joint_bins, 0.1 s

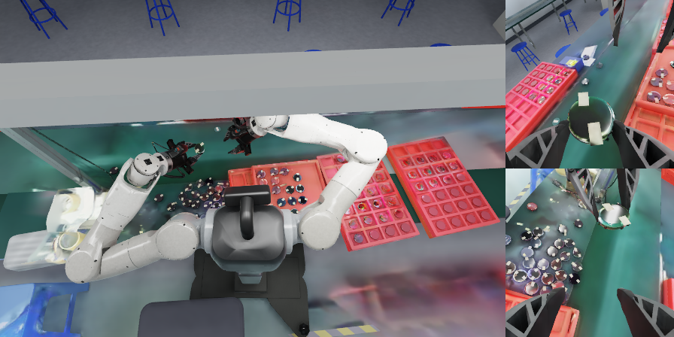R joints 26 -49 -12 -108 60 25 45, 367 62 377, 3 66 -75, 91 30 30, 52. L joints 147 -18 -162 -138 -57 38 -35, 359 193 370, 60 -58 -55, -79 -54 -29, 38. Camera -195 0 1253, 46 -3 -89, -6 -100 0

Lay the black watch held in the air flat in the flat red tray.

130 120 131 132 130 132 126 162 126 138 126 134 128 122 117 0
